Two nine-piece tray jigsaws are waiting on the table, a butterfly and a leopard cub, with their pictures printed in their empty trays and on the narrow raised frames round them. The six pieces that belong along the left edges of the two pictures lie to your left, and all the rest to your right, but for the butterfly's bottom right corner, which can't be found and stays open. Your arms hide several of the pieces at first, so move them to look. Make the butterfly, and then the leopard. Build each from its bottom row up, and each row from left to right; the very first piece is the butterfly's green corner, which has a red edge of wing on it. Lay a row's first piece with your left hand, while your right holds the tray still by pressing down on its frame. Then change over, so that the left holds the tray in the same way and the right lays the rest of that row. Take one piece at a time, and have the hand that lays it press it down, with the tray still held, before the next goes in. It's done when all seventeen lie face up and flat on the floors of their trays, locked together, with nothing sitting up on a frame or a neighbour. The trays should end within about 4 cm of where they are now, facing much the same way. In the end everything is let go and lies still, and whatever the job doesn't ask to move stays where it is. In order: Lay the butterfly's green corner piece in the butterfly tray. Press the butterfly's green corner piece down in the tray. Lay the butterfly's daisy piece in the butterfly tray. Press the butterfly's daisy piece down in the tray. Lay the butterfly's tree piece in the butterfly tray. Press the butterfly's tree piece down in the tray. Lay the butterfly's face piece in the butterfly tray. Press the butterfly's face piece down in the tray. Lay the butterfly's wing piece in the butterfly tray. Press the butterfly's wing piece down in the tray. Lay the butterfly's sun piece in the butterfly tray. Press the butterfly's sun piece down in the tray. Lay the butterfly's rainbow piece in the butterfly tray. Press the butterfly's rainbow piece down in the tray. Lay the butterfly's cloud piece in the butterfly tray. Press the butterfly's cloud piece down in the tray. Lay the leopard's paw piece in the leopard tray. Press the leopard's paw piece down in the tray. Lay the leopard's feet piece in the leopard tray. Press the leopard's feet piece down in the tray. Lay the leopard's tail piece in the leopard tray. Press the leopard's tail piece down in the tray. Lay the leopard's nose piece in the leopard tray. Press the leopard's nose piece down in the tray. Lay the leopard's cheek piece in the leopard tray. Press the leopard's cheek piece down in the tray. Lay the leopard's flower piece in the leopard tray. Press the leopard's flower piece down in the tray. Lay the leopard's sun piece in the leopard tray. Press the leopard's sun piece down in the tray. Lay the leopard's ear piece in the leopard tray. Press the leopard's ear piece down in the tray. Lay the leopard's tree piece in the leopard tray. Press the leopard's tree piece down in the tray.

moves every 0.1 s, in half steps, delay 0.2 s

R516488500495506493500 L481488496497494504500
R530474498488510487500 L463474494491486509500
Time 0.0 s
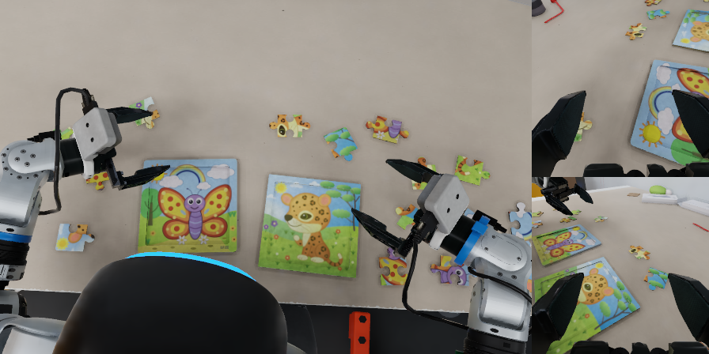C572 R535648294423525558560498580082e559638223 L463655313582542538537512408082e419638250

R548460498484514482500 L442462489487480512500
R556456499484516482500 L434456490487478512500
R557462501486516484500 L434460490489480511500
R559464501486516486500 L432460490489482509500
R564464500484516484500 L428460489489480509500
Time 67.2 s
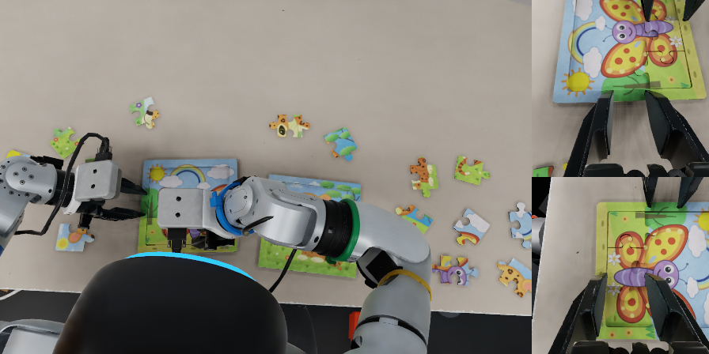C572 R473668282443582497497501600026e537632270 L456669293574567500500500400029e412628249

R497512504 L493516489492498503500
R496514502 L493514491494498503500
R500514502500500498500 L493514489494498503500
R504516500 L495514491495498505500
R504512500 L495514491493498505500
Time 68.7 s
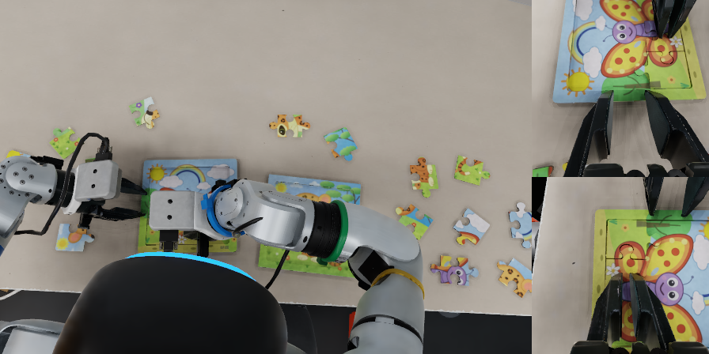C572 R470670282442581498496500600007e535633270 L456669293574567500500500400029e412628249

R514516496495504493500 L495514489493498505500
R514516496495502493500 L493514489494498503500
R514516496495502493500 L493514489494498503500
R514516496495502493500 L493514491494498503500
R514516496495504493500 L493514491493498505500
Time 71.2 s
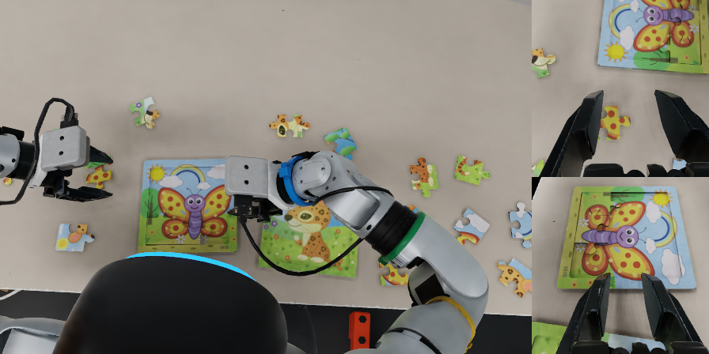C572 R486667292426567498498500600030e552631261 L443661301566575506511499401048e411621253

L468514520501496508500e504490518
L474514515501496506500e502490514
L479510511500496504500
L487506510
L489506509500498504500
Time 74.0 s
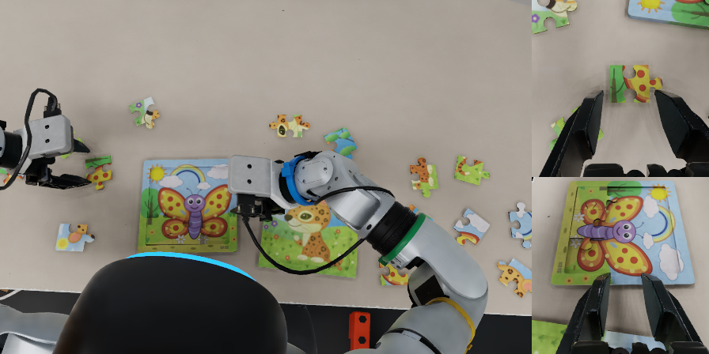C572 R487669293426567499498500600030e552631261 L433668307557581510518500402048e412620258

R507520491493500495500 L497520492
R509522491493502493500 L499514494
R509522489493502493500 L499512494496502502486
R509520489493500495500 L497512492496502502486e500494504
R507520489493500495500 L499512492496500502492e500494502
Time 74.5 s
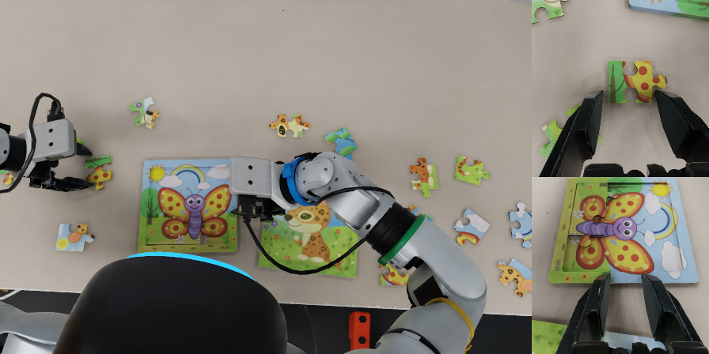C572 R487670293426567498498500600030e551632261 L433670307557581510518500402046e413622259

R507520491493500495500 L499512490494500501495
R507520491493502493500 L499512492494498501495
R507520491493502493500 L499512492494500501495
R507520489495502493500 L501502496498500500505
R509520489493502493500 L502496498
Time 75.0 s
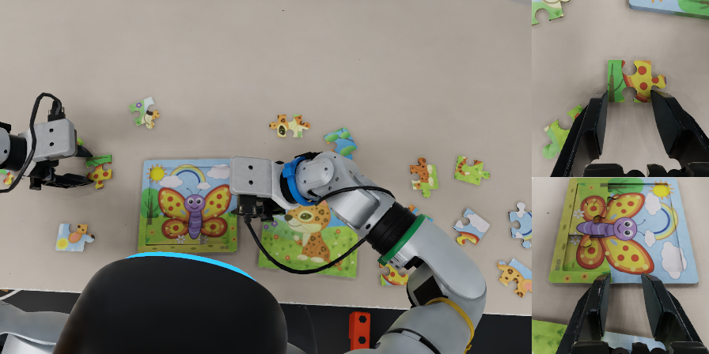C572 R487670293425566498497500600030e551632261 L433671307557582510517500401039e413621259

R509520489493502493500 L502492498
R509520489493502495500 L500488498
R507520489493502495500 L500482498
R509520489493502495500 L500478502
R509520489493502493500 L501472506
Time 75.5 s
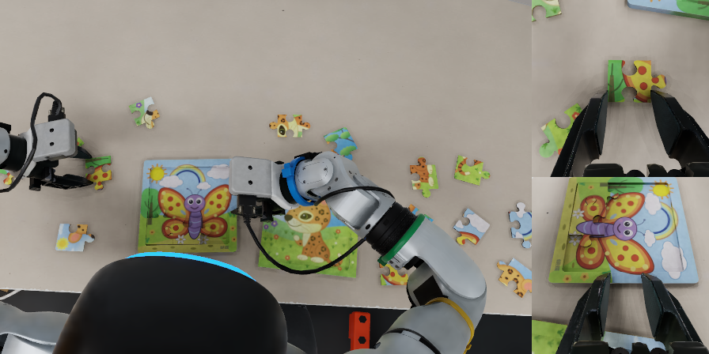C572 R487670293425567498497500600030e551632261 L433670307556582508518498402039e413621259

R509520489493502493500 L503476508506500497500
R507520489493502493500 L503482508506500499500
R507520489493500495500 L503486508
R509520489493500495500 L501488510
R509520489493502495500 L501488510
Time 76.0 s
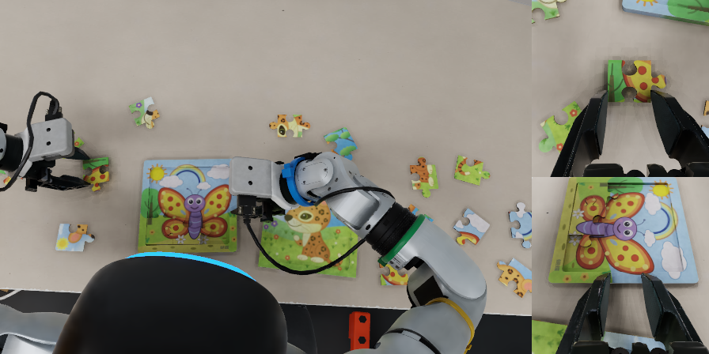C572 R487670293426567498498500600030e551632261 L433668306556582507517497402039e412619258

R509520491493502493500 L501488510
R509520491493502493500 L501490508
R509520489493502493500 L503494506
R507520491493502493500 L500496502
R507520491493502493500
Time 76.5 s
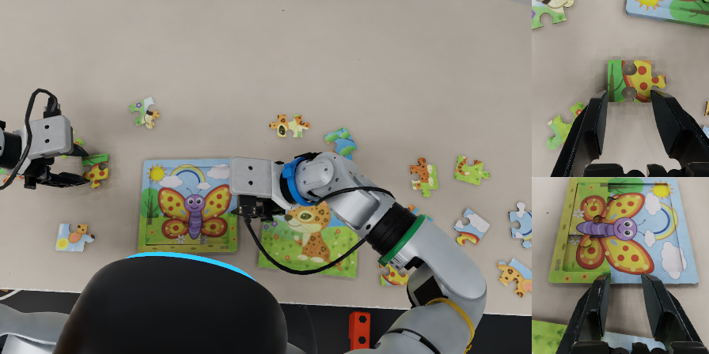C572 R487670293425566498497500600030e551632261 L433667307556582509518498402039e412619258

R509520489493502493500
R509520489493502495500
R509520489493502495500
R509520489493502495500 L508488497500490500500
R509520491493502493500 L513474492500478500500
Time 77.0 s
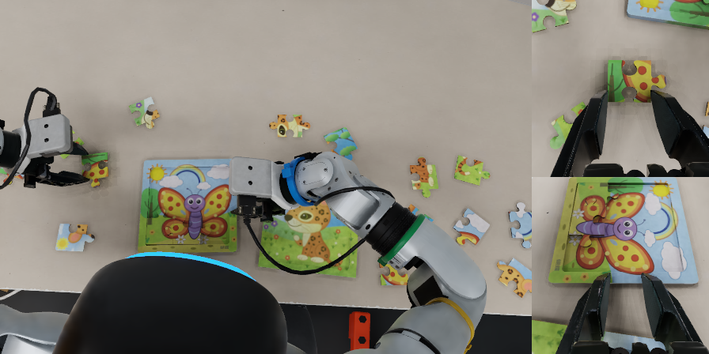C572 R487670293425567498497500600030e551632261 L433667307556582509518499402039e412618258

R509520491493502493500 L527472487500466498500
R509520489493502493500 L539476487501460496500
R507520491493502493500 L547484486501456496500
R507520491493502493500 L547488486501454496500
R509520491493502493500 L546492484502454498500
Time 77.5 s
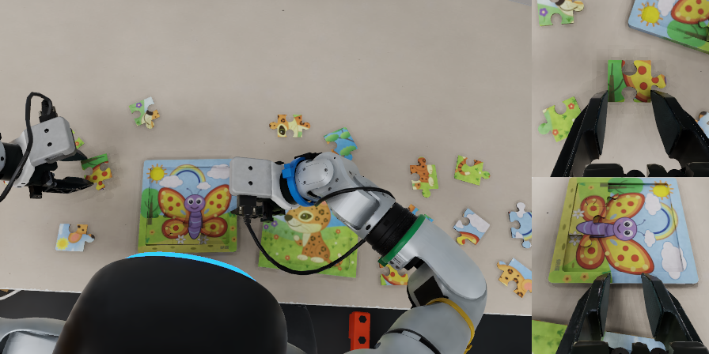C572 R487670293425567498497500600030e552632261 L436664304552583520538499407039e409610252

R509520489493502495500 L545492486502454498500
R509520489493502495500 L545492486504454498500
R509520491493502495500 L542492485502454498500
R507520491493502493500 L540494481502454498500
R509520491493502493500 L538496479500454498500
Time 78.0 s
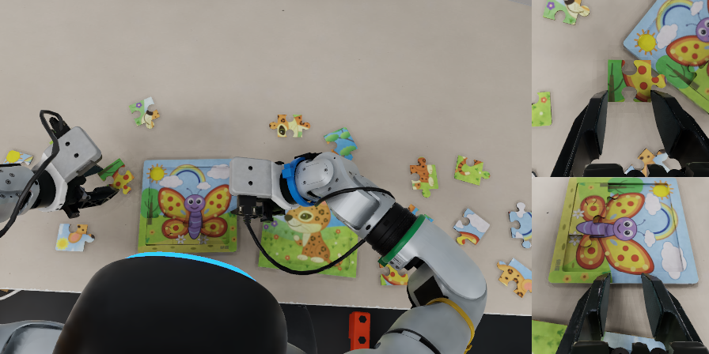C572 R487670293425567498497500600030e552632261 L444663300542583538567500426039e408603249

R509520491493502493500 L537502473498454498500
R509520489493502493500 L535506472496454499500
R507520491493502493500 L534512464492454499500
R509520491493502493500 L534516462492454499500
R509520489493502495500 L534514462492454501500
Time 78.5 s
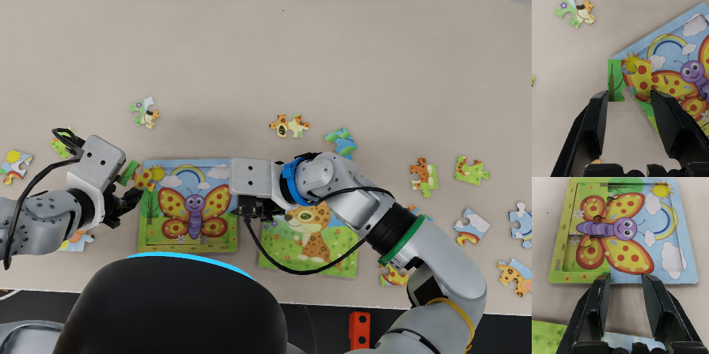C572 R487670293425567498497500600030e552632261 L453660298527580553588501453039e408607250

R509520489493502495500 L532514462490458501500
R509520491493502495500 L518514468490470501500
R509520491493502493500 L512526468486474500500
R509520491493502493500 L509532473488474501500
R509520491493502493500 L514528480492476499500
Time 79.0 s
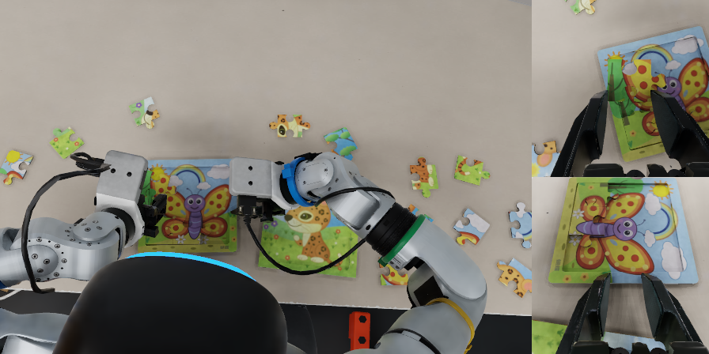C572 R487670293425567498497500600030e552632261 L459660295511580559598501480039e411616257

R509520491493502493500 L510520487498480500500
R509520491493502493500 L503516496502484502500
R509520491493502493500 L505516495502486502500
R509520491493502493500 L503518496500486502500
R509520491493502493500 L505514495500490500500e511514509
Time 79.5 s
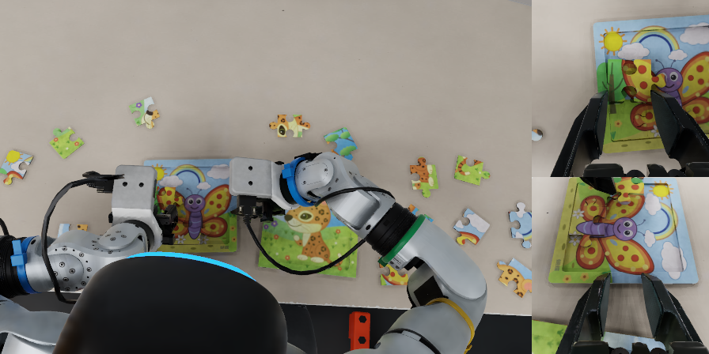C572 R487670293425566498497500600030e552632261 L461665291502583556600500496039e415626260

R509520491493502493500 L502508498e505502507
R509520491493502493500 L502504498
R509520491493502493500 L503504496
R509520491493502493500 L503504496
R509520491493502493500 L504502498
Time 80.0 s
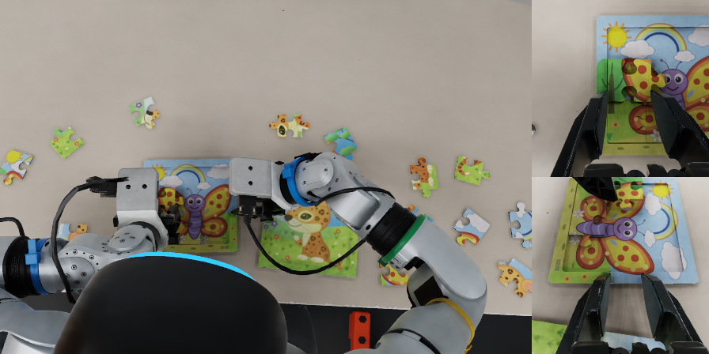C572 R487670293425567498497500600030e552632261 L462667291498583556600501503039e417628261

R507520491493502493500 L504502498
R509520491493502493500
R509520491493502493500
R509520489493502495500
R509520491493502495500
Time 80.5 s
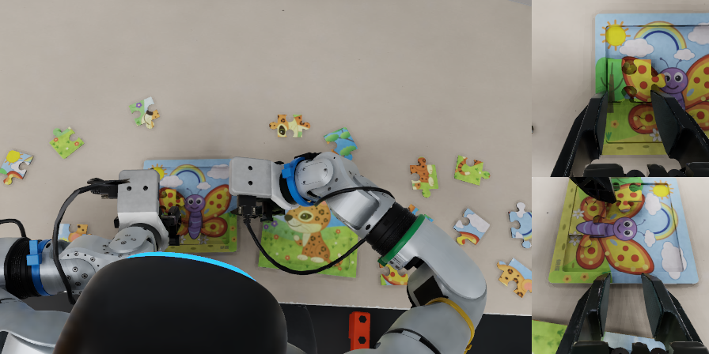C572 R487670293425567498497500600030e551632261 L462667291498583556600500502039e417629261

R509520491493502493500
R509520491493502493500
R509520491493502493500
R507518491493502495500
R507518491493502495500 L498498500
R507518491493502495500 L496498499
R507518491493502495500 L496504499
R507518491493502495500 L498510498500498500500
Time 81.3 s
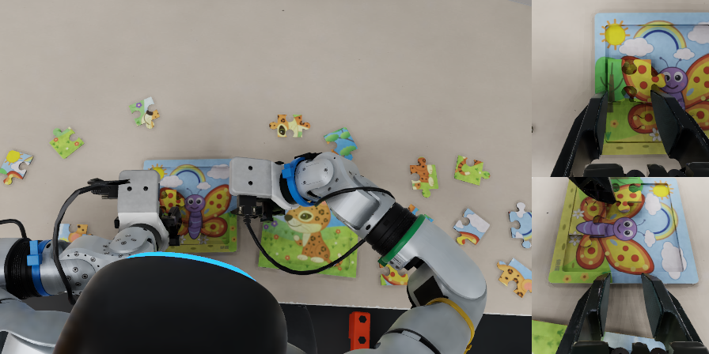C572 R487670293425567498497500600030e552632261 L462667291498583556600501502039e417629260

R507518491493502495500 L498508502
R507518491493502495500 L498506502
R507518491493502495500 L498502502
R507518491493502495500
R507518491493502495500
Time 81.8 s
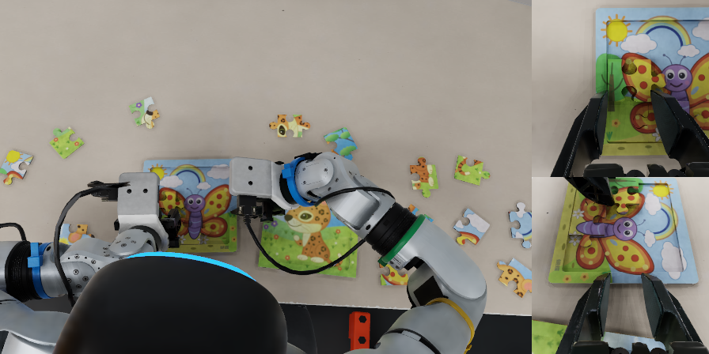C572 R487670293425567498497500600030e552632261 L461668290498583556600501502039e417629260

R507518491493502495500
R507518491493502495500
R507518491493502495500
R507518491493502495500
R507518491493502495500
R507518491493502495500
R507518491493502495500
R507518491493502495500
R507518491493502495500
R507518491493502495500 L500500500500500500514
R507518491493502495500 L500500500500500500510
R507518491493502495500 L500500500500500500505
R507518491493502495500
R507518491493502495500
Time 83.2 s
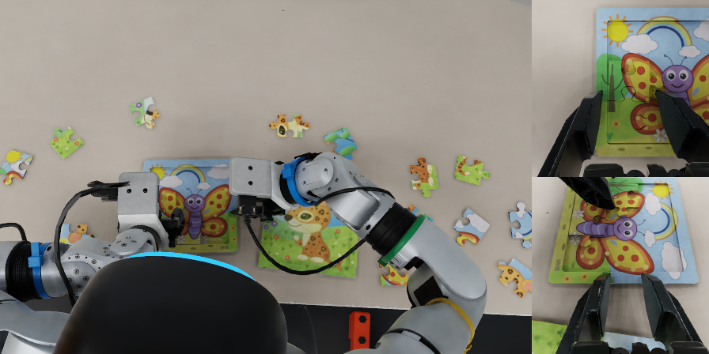C572 R487670293425567498497500600030e552632261 L461668290498583556600501503050e417629260

R507518491493502495500
R507518491493502495500 L500490500
R507518491493502495500 L500482500
R507518491493502495500 L499484510500500500466
R507518491493502495500 L498494520500500500466
R507518491493502495500 L496504521500500500480
R507518491493502495500 L496510517
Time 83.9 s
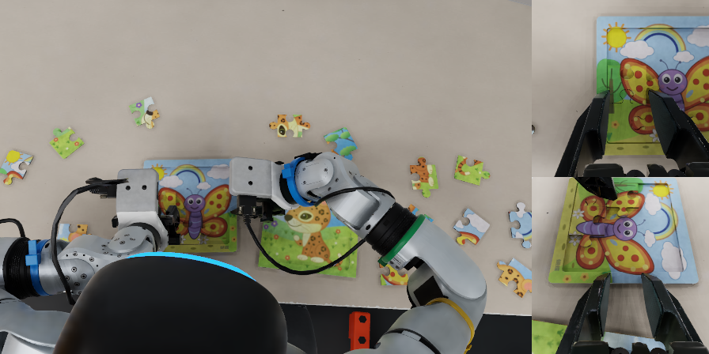C572 R487670293425567498497500600030e552632261 L462666292498582557600500503027e417628261

R507518491493502495500 L497512508
R507518491493502495500 L497512504
R507518491493502495500 L498512498498500502500e501496506
R507518491493502495500 L498512496496500502500e501494506
R507518491493502495500 L495512493
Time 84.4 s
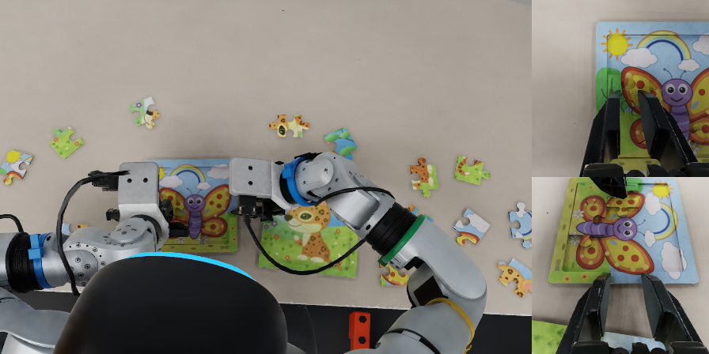C572 R487670293425567498497500600030e552632261 L461669294498583556600500503016e417628261

R507518491493502495500 L493512491494498503500
R507518491493502495500 L493514489494500503500
R507518491493502495500 L492516487493500505500
R507518491493502495500 L492514487493500505500
R507518491493502495500 L494514485493500505500
